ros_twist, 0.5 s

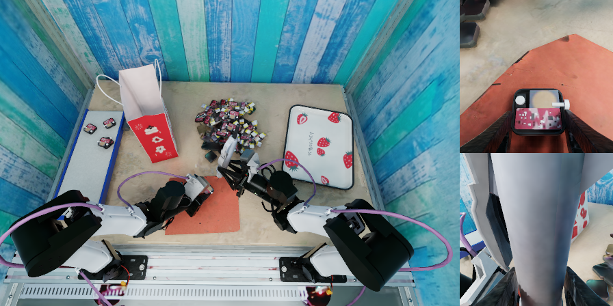R 269 -29 174, 52 85 -2, 83 -51 -21, 32. L 241 43 24, 56 -60 -58, -73 -68 0, 40. Camera -45 -38 839, 47 -1 -88, 1 -100 2

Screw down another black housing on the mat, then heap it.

right_twist: {linear: {x: -0.059, y: -0.065, z: 0.015}, angular: {x: -0.06, y: 0.08, z: 0.03}}
right_gripper: {position: 0.000}
left_twist: {linear: {x: 0.082, y: -0.029, z: 0.100}, angular: {x: 0.00, y: -0.03, z: 0.26}}
left_gripper: {position: 0.039}
